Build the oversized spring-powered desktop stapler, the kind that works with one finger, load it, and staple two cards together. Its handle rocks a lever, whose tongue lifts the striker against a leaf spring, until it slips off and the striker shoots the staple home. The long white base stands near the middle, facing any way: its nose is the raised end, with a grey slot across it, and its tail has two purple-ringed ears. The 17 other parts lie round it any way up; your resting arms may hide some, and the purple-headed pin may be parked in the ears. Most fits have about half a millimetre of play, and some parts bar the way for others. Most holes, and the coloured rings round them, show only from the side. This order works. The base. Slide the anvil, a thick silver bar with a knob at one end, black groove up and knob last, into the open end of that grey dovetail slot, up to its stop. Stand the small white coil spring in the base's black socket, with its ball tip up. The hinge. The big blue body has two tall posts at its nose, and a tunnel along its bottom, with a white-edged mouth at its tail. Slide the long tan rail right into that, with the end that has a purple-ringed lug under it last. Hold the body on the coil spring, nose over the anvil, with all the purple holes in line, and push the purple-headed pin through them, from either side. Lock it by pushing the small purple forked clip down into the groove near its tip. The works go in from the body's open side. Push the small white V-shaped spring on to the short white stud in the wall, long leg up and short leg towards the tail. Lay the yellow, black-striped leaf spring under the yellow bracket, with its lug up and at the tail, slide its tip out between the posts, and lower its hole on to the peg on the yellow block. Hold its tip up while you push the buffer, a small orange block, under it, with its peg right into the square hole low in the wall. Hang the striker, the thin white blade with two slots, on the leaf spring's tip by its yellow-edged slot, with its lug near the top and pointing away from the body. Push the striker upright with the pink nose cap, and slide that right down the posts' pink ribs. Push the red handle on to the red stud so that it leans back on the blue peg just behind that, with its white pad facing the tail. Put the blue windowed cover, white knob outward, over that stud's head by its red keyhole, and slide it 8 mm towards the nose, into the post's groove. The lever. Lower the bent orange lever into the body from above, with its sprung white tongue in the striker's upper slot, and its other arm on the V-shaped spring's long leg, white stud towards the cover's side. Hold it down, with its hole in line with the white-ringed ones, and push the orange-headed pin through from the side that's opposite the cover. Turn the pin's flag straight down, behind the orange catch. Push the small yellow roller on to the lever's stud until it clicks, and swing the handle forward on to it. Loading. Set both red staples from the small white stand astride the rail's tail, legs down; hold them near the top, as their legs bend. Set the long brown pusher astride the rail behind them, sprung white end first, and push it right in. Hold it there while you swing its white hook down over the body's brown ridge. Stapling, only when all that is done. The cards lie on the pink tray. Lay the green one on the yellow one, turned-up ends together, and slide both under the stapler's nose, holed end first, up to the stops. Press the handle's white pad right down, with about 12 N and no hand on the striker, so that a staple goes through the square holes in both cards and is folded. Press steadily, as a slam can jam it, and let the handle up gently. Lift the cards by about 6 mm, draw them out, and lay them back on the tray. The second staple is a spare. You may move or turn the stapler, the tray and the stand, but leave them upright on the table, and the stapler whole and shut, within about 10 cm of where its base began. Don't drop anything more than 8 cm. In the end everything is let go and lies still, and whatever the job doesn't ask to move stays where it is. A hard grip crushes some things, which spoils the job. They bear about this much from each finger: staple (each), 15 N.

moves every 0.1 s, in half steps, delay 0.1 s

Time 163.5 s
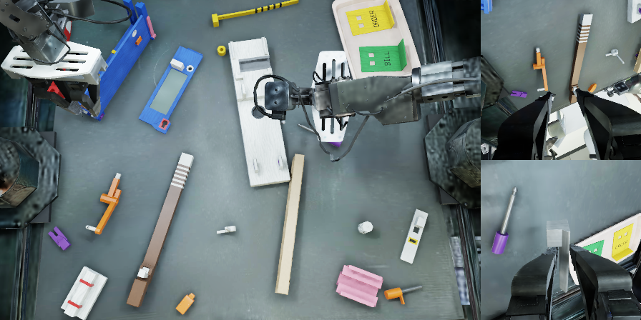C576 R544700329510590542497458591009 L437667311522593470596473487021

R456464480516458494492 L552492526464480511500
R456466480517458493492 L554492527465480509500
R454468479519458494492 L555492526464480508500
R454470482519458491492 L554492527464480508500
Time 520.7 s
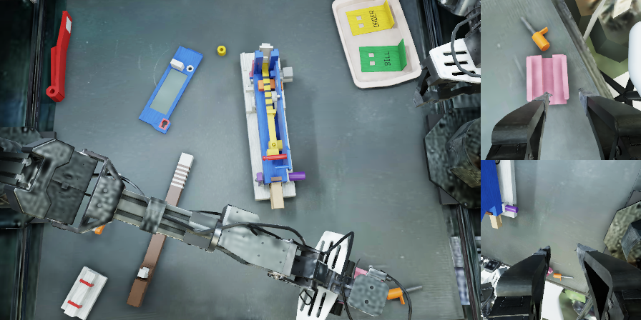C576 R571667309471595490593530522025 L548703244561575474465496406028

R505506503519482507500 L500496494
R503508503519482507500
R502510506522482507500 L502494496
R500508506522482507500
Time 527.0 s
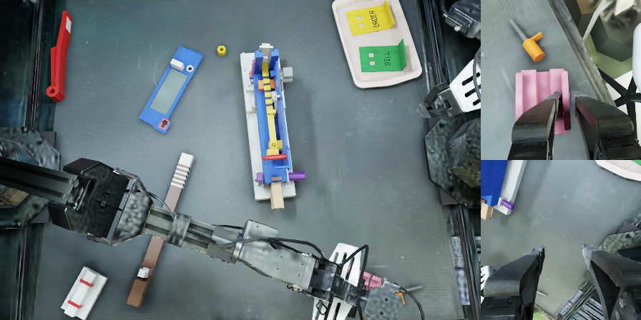C576 R573668308465594500584531545039 L554710240558578476466496406006

R456466502460518488500 L478428533512478508494
R448464501460518488500 L472440544518470508494
R443466502460516488500 L470450554521466508494
R440466502460516488500 L470452559522464507494
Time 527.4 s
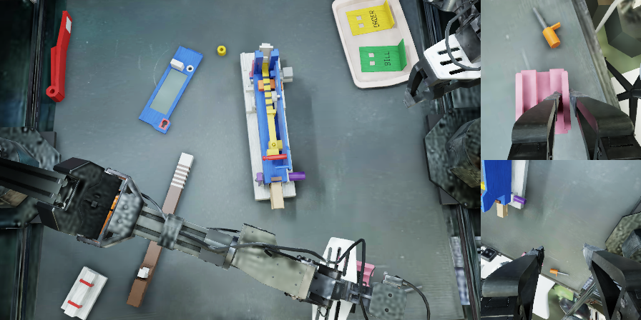C576 R565661308473594480590532529040 L548702247555583493482503402006

R438466502460516488500 L470454562522464504494
R436466503460516488500 L471450563523462501494
R433466503460516488500 L471448563523460498494
R432466505460516488500 L469450565523460498494
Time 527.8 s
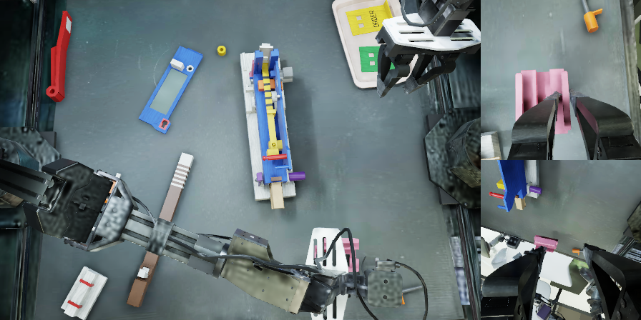C576 R553656309478589461595529512040 L542696257551584517506516401006

R432466502458516489500 L471444563522462494494
R432466502459516491500 L472440562520462490494
R431466500459514491500 L472434562521460487494
R431466500459512491500 L468438560521460487494
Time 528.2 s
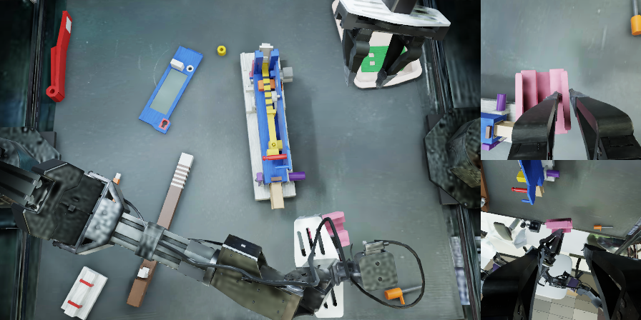C576 R540651310480579442598522496040 L536687266548579538530526408006

R429464499458512492500 L467440556522462486494
R431464500457512490500 L469438555521462484494
R431464495458510492500 L469436555521464481494
R432464493458510492500 L467436553520464480494
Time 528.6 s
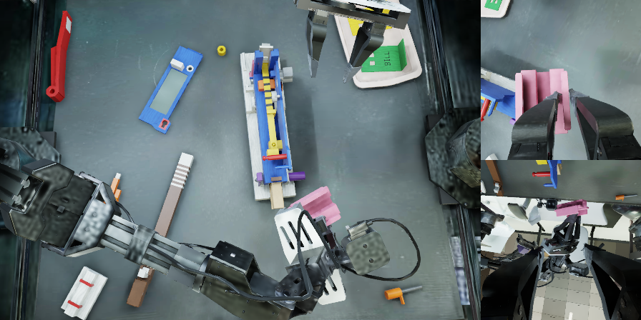C576 R527646311481564426598512485040 L530678273543570557553532421006

R436466488456510493500 L467434551520464477494
R440466484456508496500 L466436549520464477494
R452470476460506498500 L466432543521466476494
R464476468465504499500 L465432545521468473494
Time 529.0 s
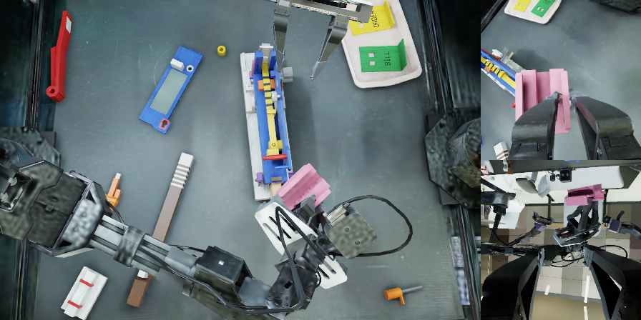C576 R515643311478545413597501476040 L524668280538557572573530438006

R482480471479502500500 L465432542521470473494
R495480480489500502500 L465432542520470471494
R504482483493500501500 L464434540522470470494
R505484488 L464436538520472471494
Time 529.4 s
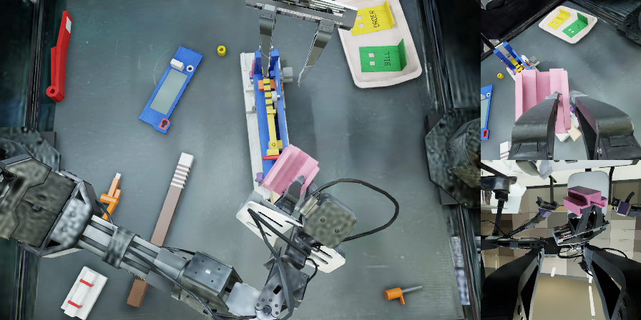C576 R512642309477538410597499475040 L518658285533543584587521455006

R506484489 L474456525515482481494
R506484489 L477460523515484484494
R505486490 L479464524514484482494
R506486492 L477462523514484482494
